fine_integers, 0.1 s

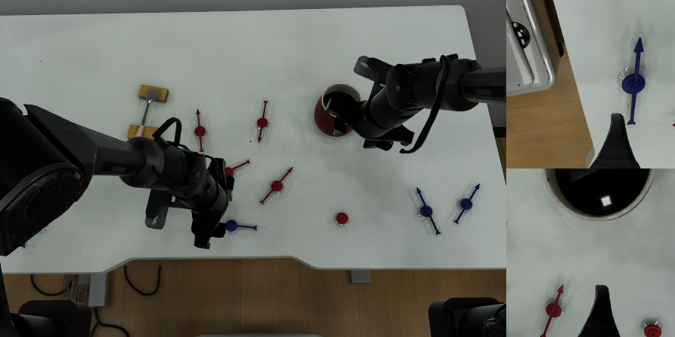R 333 -173 125, 14 16 -98, -35 -92 -20, 51. L 205 60 87, 0 -19 -98, 98 -18 4, 51. Camera -1 5 855, 35 0 -94, -2 -100 -1
33307,-17280,12487,-29038,5492,-1558,5059,20524,6048,8694,22990,19128,-1769,5136

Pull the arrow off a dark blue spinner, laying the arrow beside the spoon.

33249,-16310,12768,-29068,4629,-1988,5186,20406,6545,8062,22921,19613,-1978,5186
